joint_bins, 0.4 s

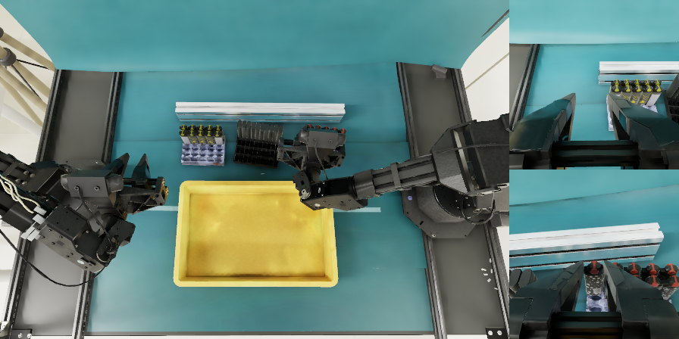R joints 5 22 27 -67 79 139, 158 -123 100, 92 -8 -37, -10 -99 -3, 19. L joints -37 -12 44 53 105 -136, 43 258 215, 94 -4 -35, -3 -100 3, 32. Camera -158 24 806, 29 -1 -96, 0 -100 1

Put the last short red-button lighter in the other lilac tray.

128 130 128 128 127 130 17 128 128 128 128 128 128 118
